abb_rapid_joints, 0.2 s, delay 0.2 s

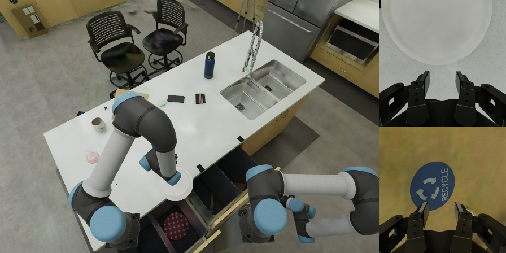R joints -274 -1 107 -148 -59 -58, 244 -540 -118, 56 60 -57, -47 -33 -82, 40. L joints -221 -39 131 -182 -90 121, 403 127 95, 0 0 -100, -31 95 0, 40. Camera -127 4 1338, 55 -2 -84, -4 -100 0
T_ROB_R: MoveAbsJ [-273.9,-0.8,107.0,-147.7,-58.8,-58.5], vmax, fine, tool0;
T_ROB_R: g_MoveTo 40.1;
T_ROB_L: MoveAbsJ [-221.1,-38.6,130.7,-182.3,-89.9,120.9], vmax, fine, tool0;
T_ROB_L: g_MoveTo 39.7;

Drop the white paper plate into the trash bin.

T_ROB_R: MoveAbsJ [-273.7,0.3,106.1,-147.8,-58.5,-58.3], vmax, fine, tool0;
T_ROB_R: g_MoveTo 40.4;
T_ROB_L: g_MoveTo 39.8;
